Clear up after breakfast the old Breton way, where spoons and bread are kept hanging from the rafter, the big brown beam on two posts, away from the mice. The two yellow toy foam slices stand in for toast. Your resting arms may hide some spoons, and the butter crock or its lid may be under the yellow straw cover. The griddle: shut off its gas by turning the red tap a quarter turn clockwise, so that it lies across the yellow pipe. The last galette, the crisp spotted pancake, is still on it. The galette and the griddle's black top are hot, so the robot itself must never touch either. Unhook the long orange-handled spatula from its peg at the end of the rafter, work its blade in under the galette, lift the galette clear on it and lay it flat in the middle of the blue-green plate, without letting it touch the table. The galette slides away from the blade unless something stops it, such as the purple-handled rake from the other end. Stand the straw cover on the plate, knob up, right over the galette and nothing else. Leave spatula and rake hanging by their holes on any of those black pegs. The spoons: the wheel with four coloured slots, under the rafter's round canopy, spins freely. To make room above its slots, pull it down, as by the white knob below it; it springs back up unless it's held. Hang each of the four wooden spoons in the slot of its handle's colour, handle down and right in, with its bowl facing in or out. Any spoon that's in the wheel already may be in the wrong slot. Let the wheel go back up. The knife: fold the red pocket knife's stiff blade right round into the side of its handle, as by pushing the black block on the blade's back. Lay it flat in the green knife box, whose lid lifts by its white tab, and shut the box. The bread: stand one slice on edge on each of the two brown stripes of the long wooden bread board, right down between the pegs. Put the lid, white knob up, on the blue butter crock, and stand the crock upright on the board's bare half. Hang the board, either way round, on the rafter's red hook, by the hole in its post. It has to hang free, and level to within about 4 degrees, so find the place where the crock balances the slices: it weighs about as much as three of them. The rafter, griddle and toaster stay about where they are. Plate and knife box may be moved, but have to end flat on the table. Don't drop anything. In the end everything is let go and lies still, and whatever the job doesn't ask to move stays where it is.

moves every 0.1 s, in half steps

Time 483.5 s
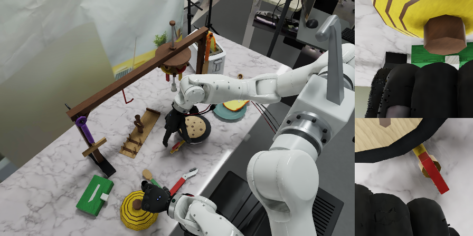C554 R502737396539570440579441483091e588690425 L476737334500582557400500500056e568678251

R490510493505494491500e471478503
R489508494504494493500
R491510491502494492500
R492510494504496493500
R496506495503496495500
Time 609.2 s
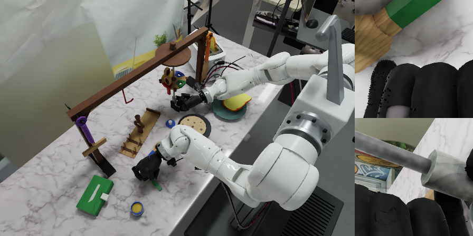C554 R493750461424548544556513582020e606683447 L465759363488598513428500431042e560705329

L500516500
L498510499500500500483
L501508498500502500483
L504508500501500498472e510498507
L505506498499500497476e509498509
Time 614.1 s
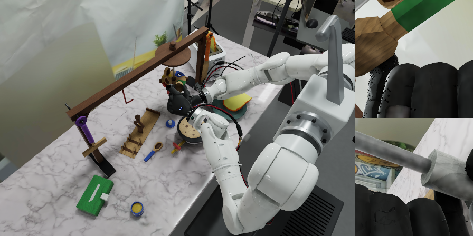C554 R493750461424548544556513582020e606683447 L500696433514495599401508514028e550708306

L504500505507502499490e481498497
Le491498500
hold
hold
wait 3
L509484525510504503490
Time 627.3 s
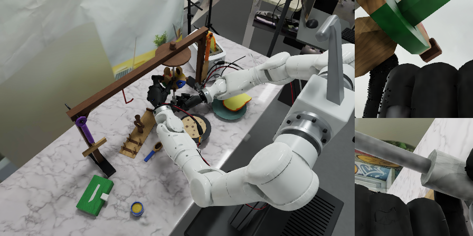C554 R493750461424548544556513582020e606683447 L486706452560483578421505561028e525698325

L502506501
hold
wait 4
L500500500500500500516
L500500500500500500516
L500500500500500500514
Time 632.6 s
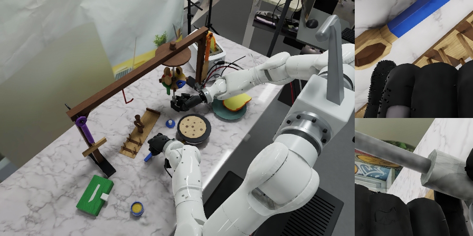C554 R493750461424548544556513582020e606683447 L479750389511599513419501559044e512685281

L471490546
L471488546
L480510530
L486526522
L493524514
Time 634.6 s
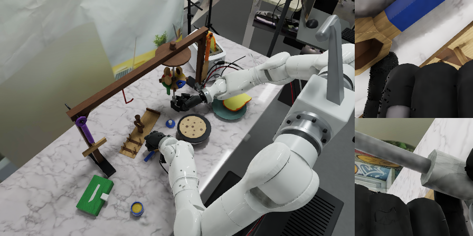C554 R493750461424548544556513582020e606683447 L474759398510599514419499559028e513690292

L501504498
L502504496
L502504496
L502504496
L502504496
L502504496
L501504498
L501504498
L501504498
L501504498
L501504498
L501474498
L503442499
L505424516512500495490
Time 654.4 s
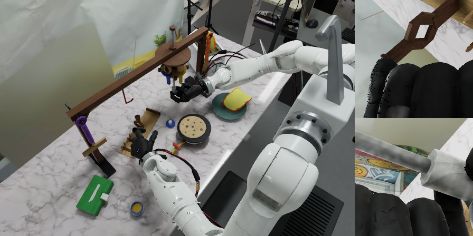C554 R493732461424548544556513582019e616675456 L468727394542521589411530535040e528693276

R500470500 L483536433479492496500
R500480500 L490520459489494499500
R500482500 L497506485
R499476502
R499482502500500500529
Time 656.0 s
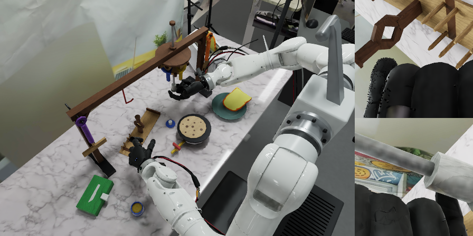C554 R493726461425548545557513581040e619672458 L466731387539526588410533530040e529690271

R530480482
R532482478
R516492482
R515494488
R519496490
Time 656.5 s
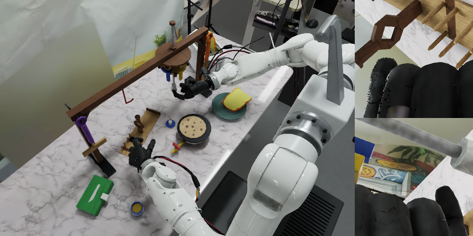C554 R498721458424548545557514581040e626669460 L466731387539526588410533530040e529690271

R520496488
R514498487
R514498490
R514498491
R514500491
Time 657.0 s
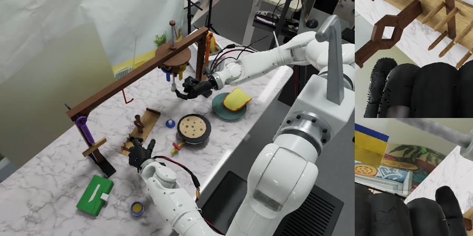C554 R501719456424548544556514581040e629668461 L466731387539526588410533530040e529690271

R514500491
R510504494
R504504497
R503506499
R503506499
R503506499
R503506499
R503506499
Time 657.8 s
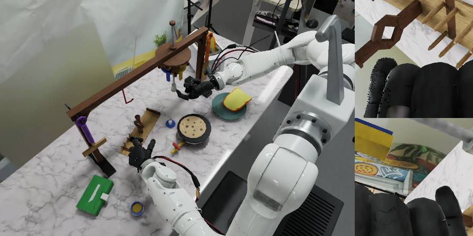C554 R503719455424548544556514581040e630667461 L466731387539526588410533530040e528690272

R503504499
hold
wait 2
L484502526503504508500
L467502550507506517500
L463500558510506516500
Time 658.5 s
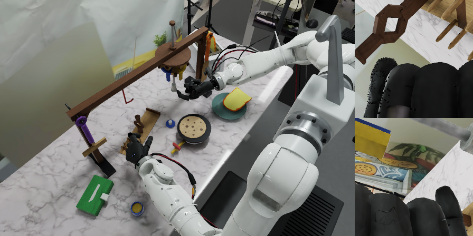C554 R503719455425548544556513581040e631667461 L462731393539527588409525533040e526693277

L461502557510506516500
L460504560510506519500
L463502558509504518500
L466504557507504517500
L469504556508506515500
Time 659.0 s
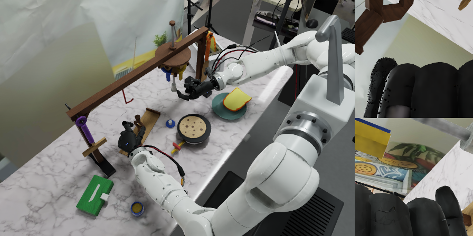C554 R503719455424548544556513581040e631667461 L453731407539526588408507539040e521696293

L473504551507506513500
L484504530503502508500
L498506526
L508508529
L509506530502502501500
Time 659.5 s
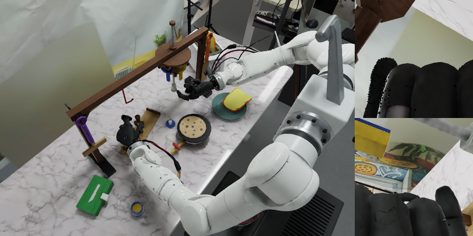C554 R503719455424548544556513581040e631667461 L451733414539527588409501540040e518696303

L506504523
L506504519
L506500514
L505500512
L506502514
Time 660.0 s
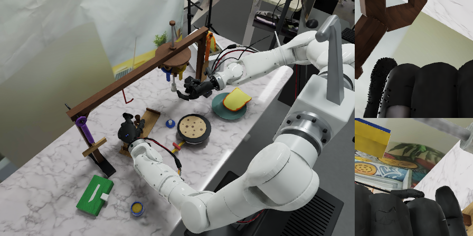C554 R503719455424548544556513581040e631667461 L452733418539526588409500541040e518696306

L507504517
L507504517
L506500510500500500462
L503498506500500500462
L503500504502500501489
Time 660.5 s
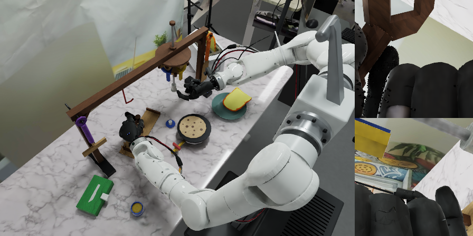C554 R503719455424548544556513581041e631667461 L453734420539526588408500540015e518696308

L501500503500500500489
L503500504500502500489
L504498505
L503498504
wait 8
R510500503487508502500 L508472497
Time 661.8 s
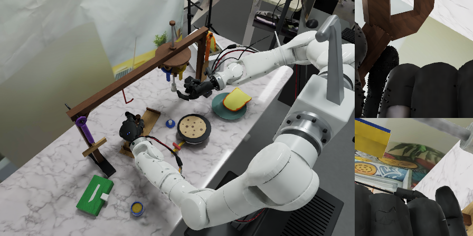C554 R503719455425549544557515581041e631667461 L453733420540527588409500541015e519696307

R520500508474514507500 L513444496501498503490
R523498508471516508500 L532438487503494506490
R520496510477514506500 L550448481503494508490
R515494506478512507500 L559460477501496507490
R514496507478512507500 L555456477501494507490
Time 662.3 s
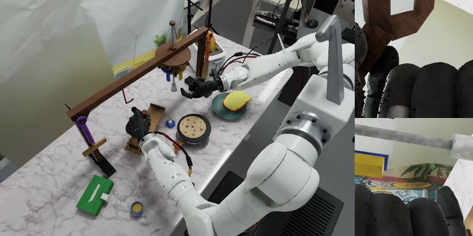C554 R509720457428555542565535567041e636668460 L463721416534528590407495537015e523698295

R517498507478512507500 L556458475503494508490
R518496509478512507500 L560458475503494508490
R516496508477512506500 L559462470501494507490
R516496508477512506500 L559462465501496507490
R517496507478512507500 L553466464500496504490
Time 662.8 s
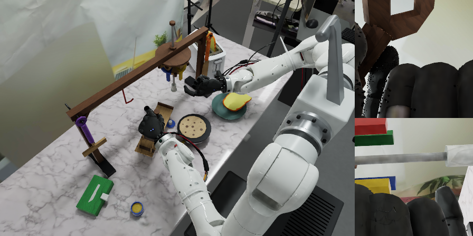C554 R513720459429560538569550551041e639669458 L477711409528530591406489532015e530697282

R517496507478514507500 L551472459
R517496507477514506500 L550474452
R516496508479512505500 L546478452500498500490
R516496508479512505500 L544480451
R516496508478512507500 L545484444499498497490
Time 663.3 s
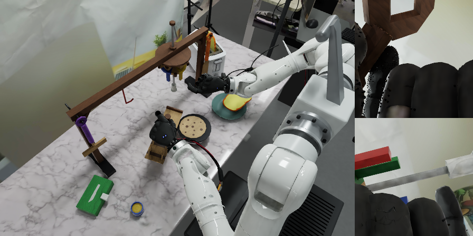C554 R518720461430564533572562532041e643670457 L489705398526530592405489531015e536691268

R517496507478512507500 L541488443
R516496508478512507500 L539488442498500495490
R516496508478512507500e519510490 L540490437497502494490
R517496507478512507500e520510488 L539492434497502494490
R517496507478512507500 L538492436499502493490
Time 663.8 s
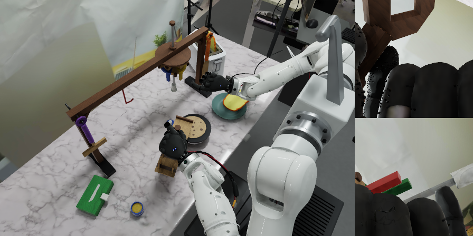C554 R522720462430566528571570511041e646671455 L498703383528530591405494531015e540679254

R516494508478512507500 L538492436499502493490
R516494508479512505500 L539494434497502494490
R509496505487508502500 L525496461
R511496506487508504500 L525498461497502496490
R515496510478512507500e519510485 L530496446500502496490
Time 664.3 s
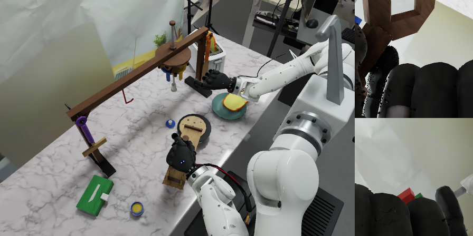C554 R526719464430568523568573493041e649671454 L506701370531529591406498533015e544663244

R516496508478512507500e520512483 L532502442498502495490
R519496507476514508500 L527510440497502494490
R522494509471518508500 L525514434497502494490
R514494507481512506500 L514512456
R514494507481510506496 L502524465499500497490e539494495
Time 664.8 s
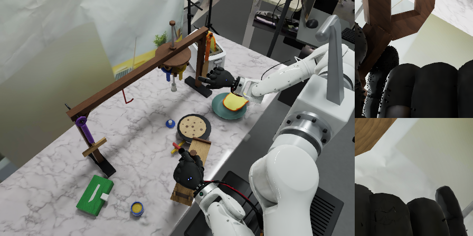C554 R531719466429569517563572470041e654672451 L512703357534528590406503535015e550650239

R521496511471516508500 L494536463501504498490e541508499
R524496510471516508500e527510478 L477556470
R520494508474514507500e526512475 L464562486501502503490
R518496509478514507500 L469552495
R514492507481512506500 L467554499
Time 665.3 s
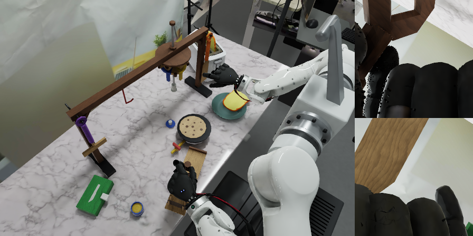C554 R536719468427568510554565446040e658673448 L506716352536527589407502537015e551657240

R514496507479512505500 L462556503501502503490
R516494508481512506500 L461558502503504504490
R511496506488508505500e514510482 L474536502
R511496506487508504500e516512479 L484534501
R513498509479512505500 L490538502
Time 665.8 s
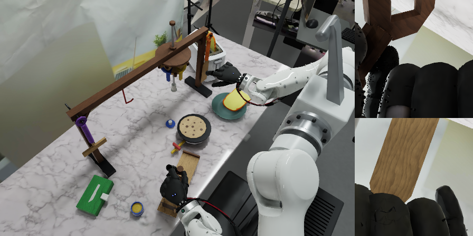C554 R539719469425566506546557432040e662674445 L500727353538527589408500539015e547666244

R513496509481510506500 L489540499
R509494505489506503500 L493526501
R514496507485510503500 L496518500
R517496511479514505500e517510475 L500514500
R516496508481512506500e519514472 L500512500
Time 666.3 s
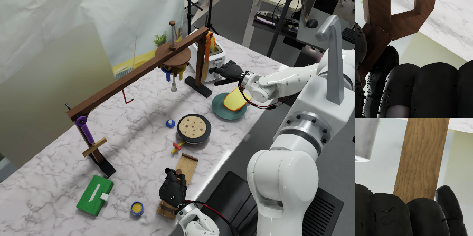C554 R543719470423564502537547420040e665675442 L499733353538527589408501539015e548671247

R509498505488506505500 L500506500
R508496506489506503500
R511498508485508503500
R514496507484510505500
R514496507485510503500e513512475
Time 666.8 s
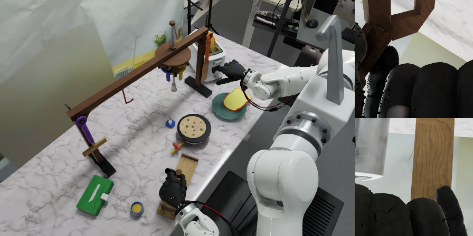C554 R546719471421562499531537412040e667675439 L499734353537527589408501539015e548672247

R506496505492506503500e508514480 L500500500500500500523
R502496505 L500500500500500500523
L500500500500500500515
hold
hold
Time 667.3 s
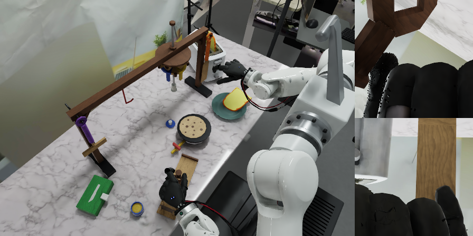C554 R546718472421561499529536411040e669677436 L499734353537527589408500539031e547671246

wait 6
R510500503487508502500 L490474488
R520500506477514506500 L483448477500498496500
R515496506481510506500 L483452480
R515496506482510504500 L486456506497496489500
R516496504478512507500e511514470 L479450527495492479500
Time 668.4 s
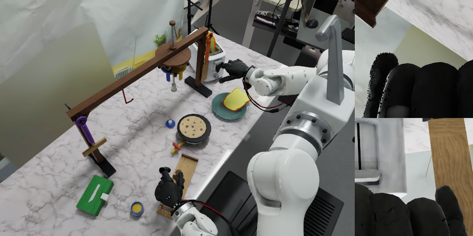C554 R550719474418557496519521404040e671677433 L494724351536525590407508535031e544663243

R516496504479512505500e511516465 L480442535499494481500
R520498506476514508500 L480448542498498487500
R523496508470516509500 L477452549495502488500
R515498506481510506500 L484466535498502495500
R515496506484510505500 L487478534498508504500
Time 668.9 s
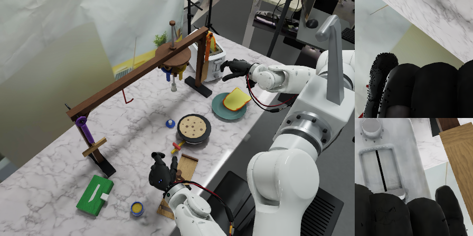C554 R555719475414552494507501400040e673681426 L490713360538524589408519534031e538660244

R522500505473516508500 L488488541495514504500
R528502508469518508495e506522454 L484488548496520512500
R528502508470518509495e503522452 L487498547494522515500
R529502509469520511500 L489506546495526518500
R530504507469520511500 L489508546496528521500
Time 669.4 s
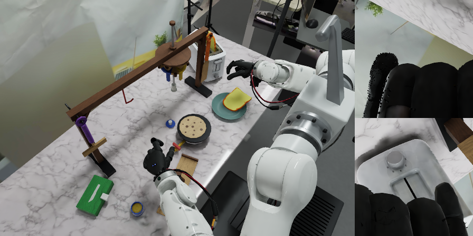C554 R562721476410542495492472404035e674685416 L487713372551533579415510551031e528665250

R529504506470518509500 L489512544495528522500
R529506504470518509500 L489512544497528523500
R529506506469520511500 L488512545497528523500
R529510504469520511500 L488512545497528523500
R531510505469520511500 L488510545497528523500
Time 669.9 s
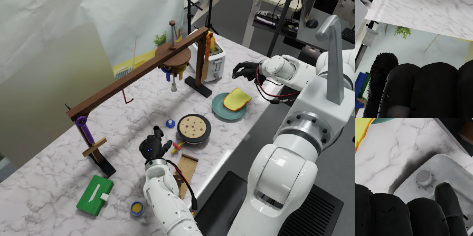C554 R569723477405532500481445419035e673688408 L486716383562548562431495572031e521675261

R533514506469520508500 L488512545497528523500
R533512506470520509500 L488512545497530523500
R530512507469520511500e482518470 L489512544497530523500
R530512507469520511500e482518475 L486510544497528523500
R529510509469520511500 L488512545495528522500
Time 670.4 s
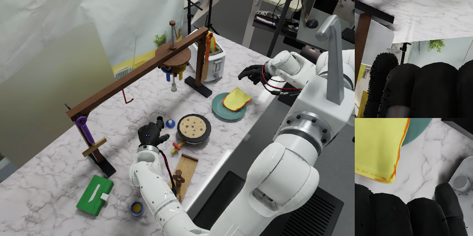C554 R577727477404525509475423442034e671691402 L484720394564563543455486588031e514683276

R530510507469520511500 L488512545495528522500
R530510507469520511500 L488512545497528523500
R537516508470520505496e556440548 L489512546497528523500
R537520506469520504500e542450536 L490512545495528522500
R537520506469520507500 L492516545495526522500e460478565
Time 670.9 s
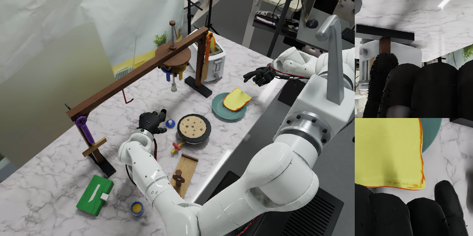C554 R584730478404519520476407471031e678683407 L482724405558578524483483597031e507685294

R536516505470520509500 L494522546495524522500e460470565
R536516505470518509500e520472513 L498534542490522524500
R535516507469518507500e520470517 L503538542490520524500
R535516507472518506500 L508548540490514524500
R529514504476516508500 L513554536488506523500e489486539
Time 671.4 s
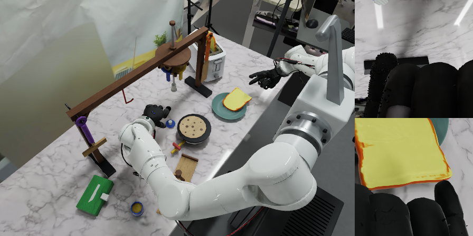C554 R592733479406517531483401501031e682678409 L483734416542590509502489599031e501681309

R523512503481512506500e512478511 L511546526489504517500e489484526
R514508503490506502500e517470520 L510540516491502513500
R506504501 L509536514494498512500
L512534511493500510500
Re513468523 L513528509495500506500
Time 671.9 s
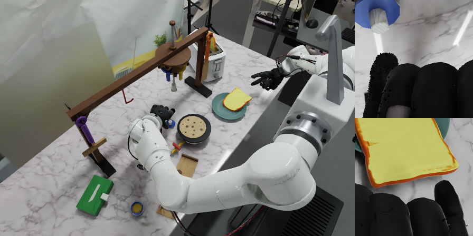C554 R594734480408516534485401508031e684674412 L485743421532595502504497600031e501680314

Re518458530 L507522508497498505500
R502504496 L503518504497498505500e495492506
R500504496 L505518503495500504500e494490508
Re510468523 L501514503495500504500
Re511456531 L502514505497500505500
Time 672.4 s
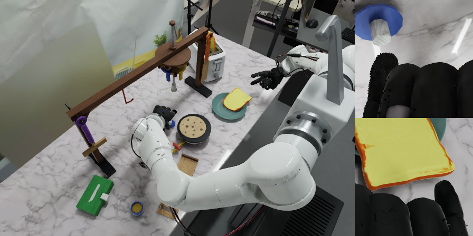C554 R594733480407516534486401508030e687666417 L486747422528596500503499600031e501680316

R503506495 L503514506
R503504495 L501510503
Re503480515
Re503480515
hold
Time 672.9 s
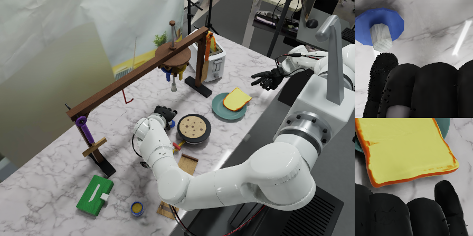C554 R594734480408517534485401508030e688661420 L487748423526596499503500600031e501680317

hold
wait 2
L504500527
L506502548
L507502551
L498504526
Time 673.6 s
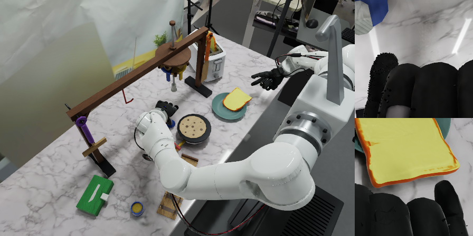C554 R594734480407517534485401508030e688661420 L488749431526596500504499600031e503680325

L500516509
L504524502
L508526502
L507524499
L505520498
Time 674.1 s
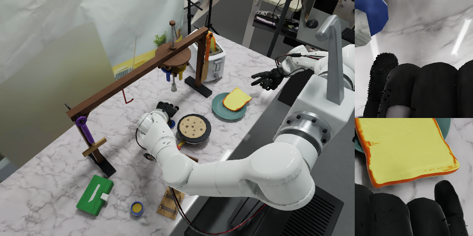C554 R594734480407517534485401508030e688661420 L489753432526597500503499600031e504680328

L505518498
L505516498
L505518498
L504518497
L504512497497498501467
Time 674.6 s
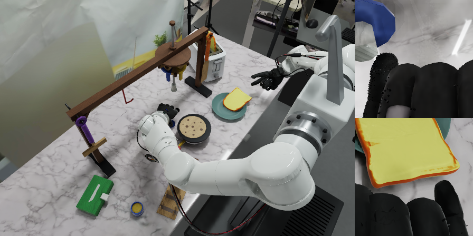C554 R594734480407517534485401508030e688661420 L489756432526597499503500600022e506681330

L504506497497498501467
L504502497500500500491
L499502497501500498491
L499502497500500500491
L499502497
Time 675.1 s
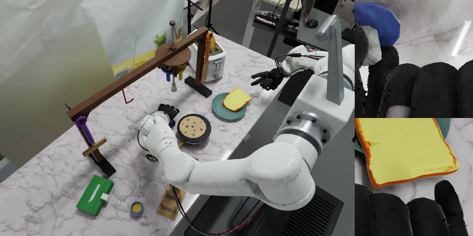C554 R594734480407517534485401508030e688661420 L490757432526597499503500600014e506681329

hold
L499502497
L499502497
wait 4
L501470498
L501440498
L496426498503498499491
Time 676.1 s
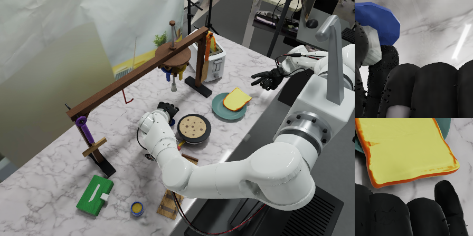C554 R594734480407517534485401508030e688661420 L489750431525597498502501600014e504681325

L495430493503496499491
L483462468501490498491
L475490449500484496491
L474506446497484496491
L475506449499484497491
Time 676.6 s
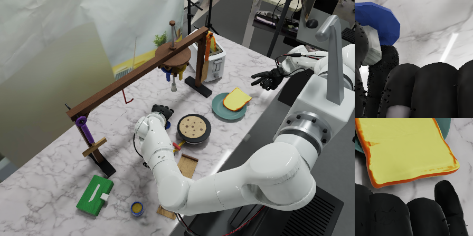C554 R594734480407517534485401508030e688661420 L484745421527596500491502600014e501681311

L474504446499482497491
L472510440499482497491
L477508441499476497491
L479508437497470496491
L488506458497482496491
